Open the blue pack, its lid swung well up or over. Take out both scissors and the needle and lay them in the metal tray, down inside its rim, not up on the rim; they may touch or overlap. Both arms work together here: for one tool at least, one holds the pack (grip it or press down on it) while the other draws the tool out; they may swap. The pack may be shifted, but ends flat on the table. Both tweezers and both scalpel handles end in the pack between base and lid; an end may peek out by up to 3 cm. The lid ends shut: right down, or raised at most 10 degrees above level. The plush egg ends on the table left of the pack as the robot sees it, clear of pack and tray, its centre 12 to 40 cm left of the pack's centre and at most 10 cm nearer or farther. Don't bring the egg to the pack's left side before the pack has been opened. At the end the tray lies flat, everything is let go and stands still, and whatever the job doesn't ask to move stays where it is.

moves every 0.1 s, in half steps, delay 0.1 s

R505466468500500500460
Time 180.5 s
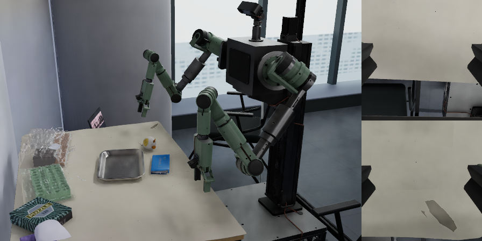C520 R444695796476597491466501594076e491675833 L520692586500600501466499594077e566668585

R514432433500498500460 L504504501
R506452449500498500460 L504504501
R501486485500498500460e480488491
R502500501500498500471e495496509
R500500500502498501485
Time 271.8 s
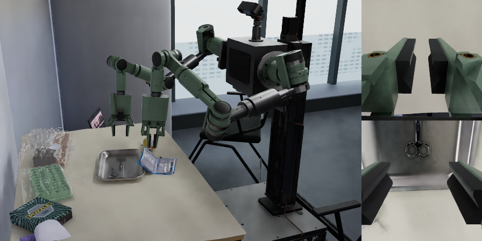C520 R428685700495600495401494489051e483635753 L472660614491600501599509512012e533611570

hold
hold
R561526467487504483500e523522496
R674564414466516447500e567558490
R698562412463518438500e580564491
R604530459482508468500e544534497
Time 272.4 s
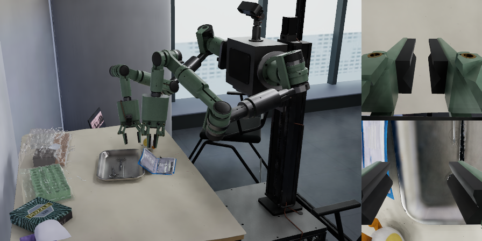C520 R456695688523595477403522496051e489640752 L472660614491600501599509512012e533611570

R524506492496502492500
hold
hold
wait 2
R502512501
R502524501
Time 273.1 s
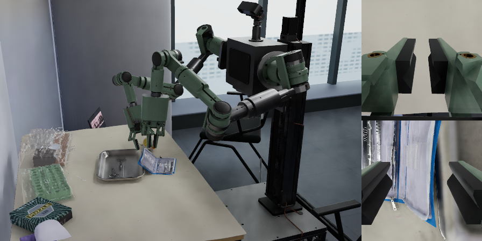C520 R458695686524593474403524497051e494644753 L472660614491600501599509512012e533611570

R503526499
R504528501e492520521
R504522501e487520523
R503524503
R506526500
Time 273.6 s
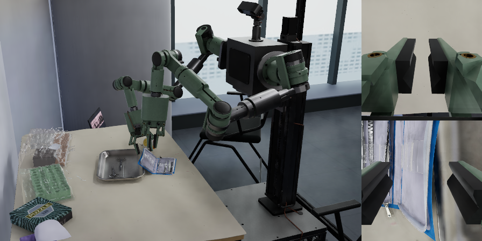C520 R459702686524593474403524497051e493648756 L472660614491600501599509512012e533611570

R510528502
R506518500e494514517
R515502499e492514516
R521494501
R519494501
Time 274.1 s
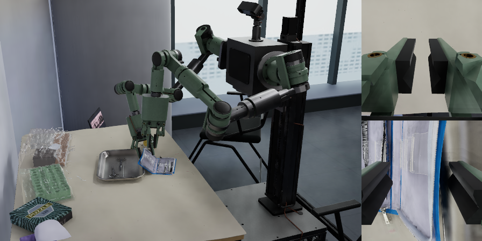C520 R462704686524593474403524497051e494651758 L472660614491600501599509512012e533611570

R525484501
R532474499
R535478498e498512510
R530486500e492512516
R522492504
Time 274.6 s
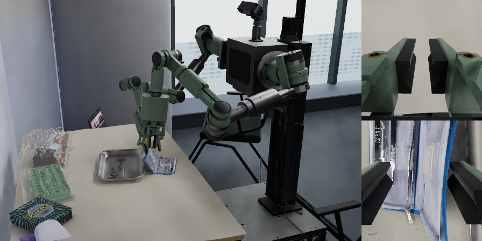C520 R470700686524593474403524497051e497654759 L472660614491600501599509512012e533611570

R523492500
R526496499
R528498499e500512511
R530500500e496514516
R523502502
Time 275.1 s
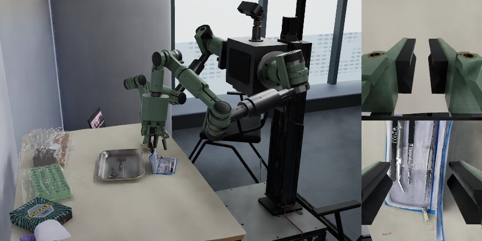C520 R476698685524593474403524497051e498656760 L472660614491600501599509512012e533611570

R523504500
R528506499
R530506500e500512513
R523506500e489510517
R519508501
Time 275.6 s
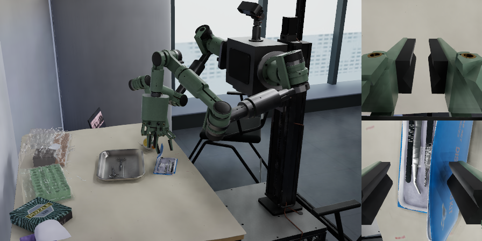C520 R483699685525593474403525497051e500659762 L472660614491600501599509512012e533611570

R523510500
R525512501
R522510499e495510515
R520514499e487510519
R516518502
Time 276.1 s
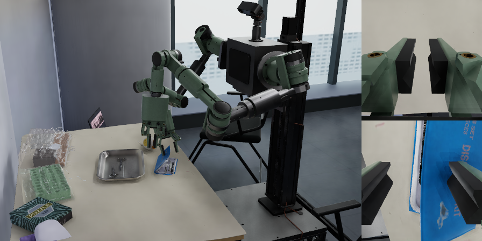C520 R489702685524593474403524497051e501662765 L472660614491600501599509512012e533611570

R519520501
R517516500
R515518501e492508516
R513524500e486508521
R508522501
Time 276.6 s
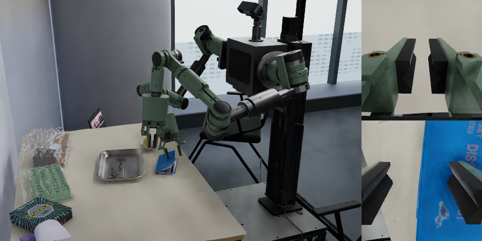C520 R493707685524593473403524497051e501665768 L472660614491600501599509512012e533611570

R508520501
R508524501
R504490499502500501511e481494506
R503454499502500501511e466480494
R497426501499498502522
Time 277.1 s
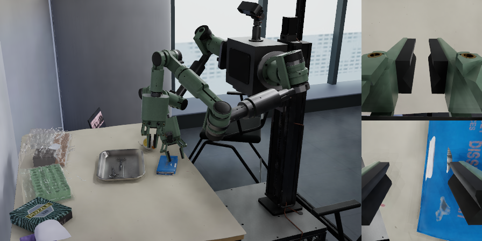C520 R495707685524594475403524497058e499664769 L472660614491600501599509512012e533611570

R498410499499498502517
R498404499500500500512
R501404498500500500505
R501446498
R501486498e489492500
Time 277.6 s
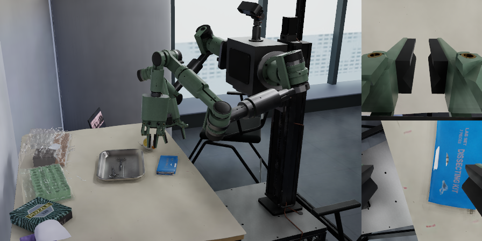C520 R495684685524594474403524496073e493656763 L472660614491600501599509512012e533611570

hold
hold
hold
hold
R497500503498498499500e498504506
R488502509494494498500e494510517
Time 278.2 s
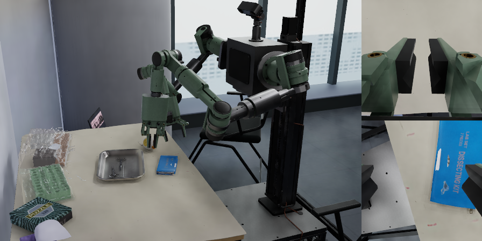C520 R495685685524594475403524496073e491656765 L472660614491600501599509512012e533611570

R479508518490490498500e488518532
R468512529484488496500e485526548
R458514540480484497500e483532560
R447516551477482500500e482536572
R442516560476480502500e483536581
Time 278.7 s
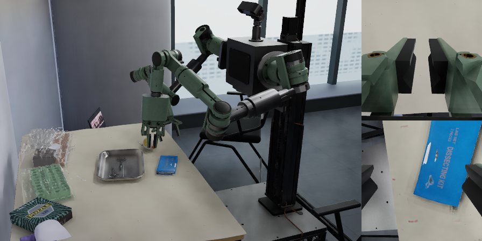C520 R486688693530588464405523478073e488662777 L472660614491600501599509512012e533611570

R441516570475480506500e484536590
R438514577472480511500e489536600
R437512586471480515500e493534606
R439510591474482518500e497528607
R445506593478482520500e500522604
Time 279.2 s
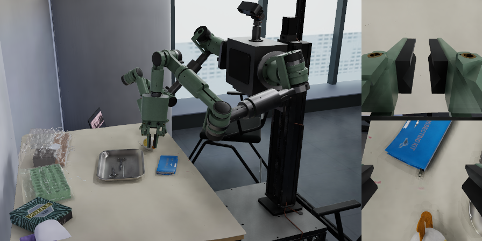C520 R470691714529581448411503455073e485670801 L472660614491600501599509512012e533611570

R452502591480482520500e502516599
R458500585482484521500e507512592
R466500575486486521500e509508582
R474498561489490517500e508504567
R482496544493492514500e508502550
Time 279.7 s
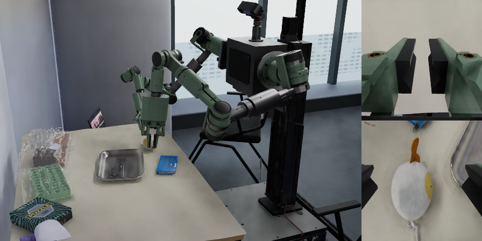C520 R460691734522577440421478443073e486674822 L472660614491600501599509512012e533611570

R490498528495496509500e504502529
R496500511e504502512
hold
hold
hold
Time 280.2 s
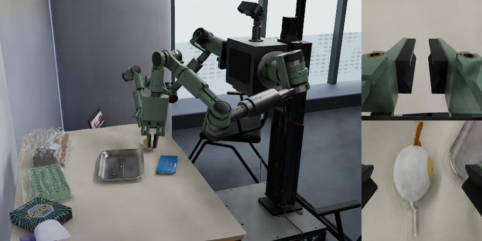C520 R458691738520576439422474442073e489675827 L472660614491600501599509512012e533611570

hold
R504536484e518512498
R511610457500504500500e558534498
R519630458503506499500e571538498
R517568483e539520499
R508516496
hold
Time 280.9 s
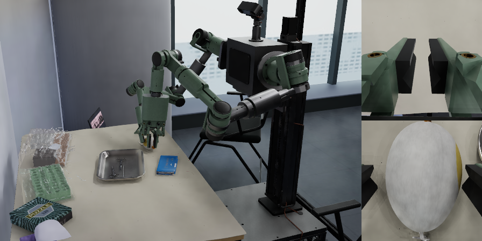C520 R461710731519577439421475444073e497680827 L472660614491600501599509512012e533611570

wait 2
R500500500500500500495
R500500500500500500495
R500500500500500500495
R500500500500500500490
R500500500500500500490
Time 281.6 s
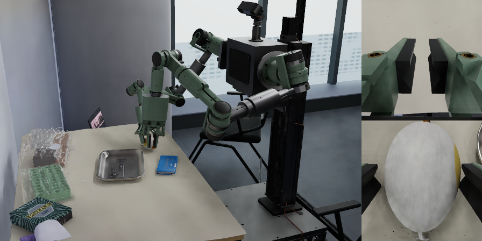C520 R461710731519577439421475444067e497680827 L472660614491600501599509512012e533611570

R500500500500500500490
R500500500500500500490
R500500500500500500490
R500500500500500500490
R500500500500500500495
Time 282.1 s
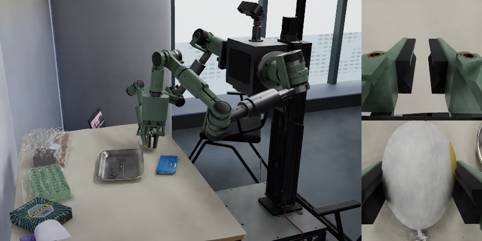C520 R461710731519577439421475444049e497679827 L472660614491600501599509512012e533611570

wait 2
R500500500500500500506
R500464500
R500430500
R496406499
R498396499
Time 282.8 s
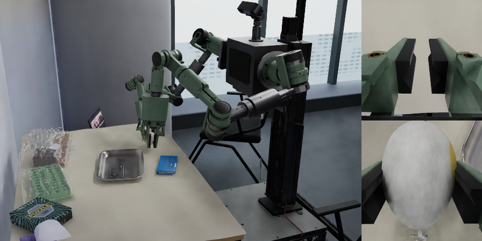C520 R461697731519577439421475444049e493677825 L472660614491600501599509512012e533611570

R498436499
R498482499
hold
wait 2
R501504481499502497500e502502490
R507512428499508491500e505502457
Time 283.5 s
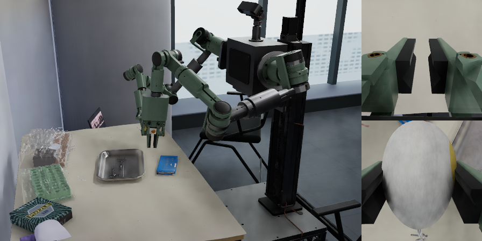C520 R460689730519576438421474445049e488674817 L472660614491600501599509512012e533611570

R519520360499514485500e508502414
R538524303500518483500e515496378
R564528266503520486500e523486355
R592526248505518493500e534474342
R614520252504514501500e543462341
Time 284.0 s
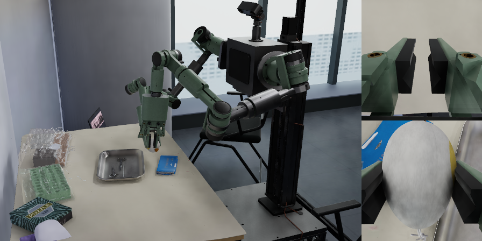C520 R473697678517575436409487460049e493671791 L472660614491600501599509512012e533611570

R626514271503510510500e551452353
R626506305501508515500e555448371
R614498344498504518500e553452396
R588494387496500518500e544460427
R556492433496500511500e528476457
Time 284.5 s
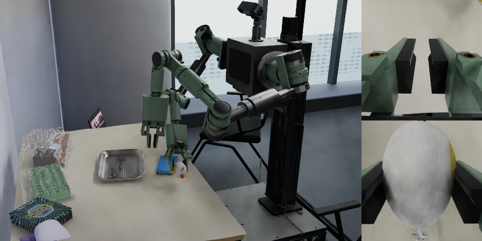C520 R503699632504577436409477466049e504661761 L472660614491600501599509512012e533611570

R522496474e512490483
R504498495
hold
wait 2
R500520500e503506503
R500560500e510516512
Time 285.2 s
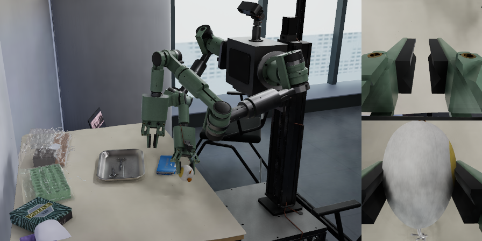C520 R505699628502575434409474467049e507660757 L472660614491600501599509512012e533611570

R500568500e512518513
R501536503e506510506
R502508501
hold
hold
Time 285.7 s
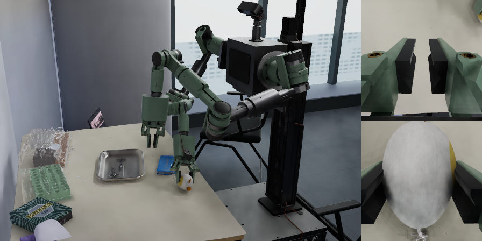C520 R505709629502576435409474467049e509662759 L472660614491600501599509512012e533611570

hold
hold
R500500500500500500527
R500500500500500500527
R500500500500500500521
R500500500500500500507
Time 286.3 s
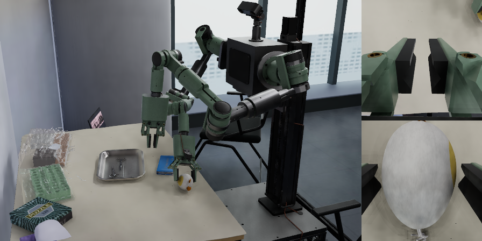C520 R505709629502576435409475467073e508662759 L472660614491600501599509512012e533611570

hold
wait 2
R501478509
R499454519
R497436525
R497426526e460486505
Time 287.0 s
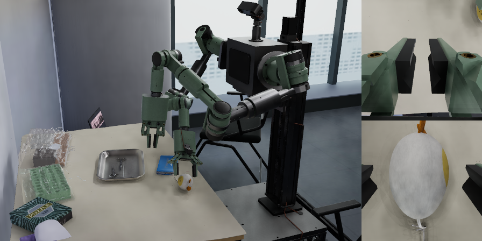C520 R505701632503576435409475467073e506661760 L472660614491600501599509512012e533611570

R497422526e454480503
R496424528
R498456518
R499488504
hold
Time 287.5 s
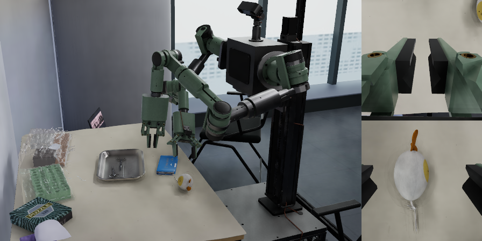C520 R504685636502575434409474467073e500658760 L472660614491600501599509512012e533611570

hold
hold
hold
hold
hold
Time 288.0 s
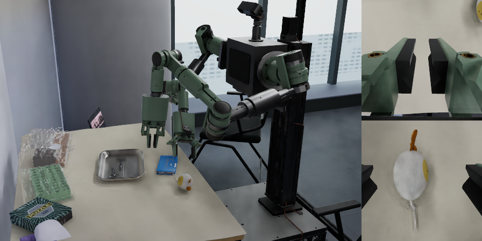C520 R504685636502575434409474467073e500658760 L472660614491600501599509512012e533611570

hold
hold
hold
hold
hold
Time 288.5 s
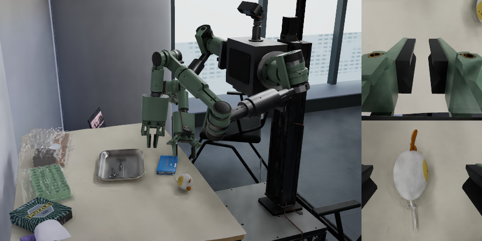C520 R504685636502576434409474467073e500658760 L472660614491600501599509512012e533611570

hold
hold
hold
hold
hold
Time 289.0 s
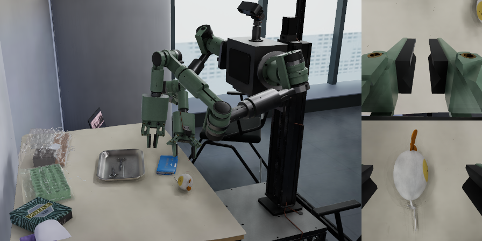C520 R504685636502576434409474467073e500658760 L472660614491600501599509512012e533611570

done
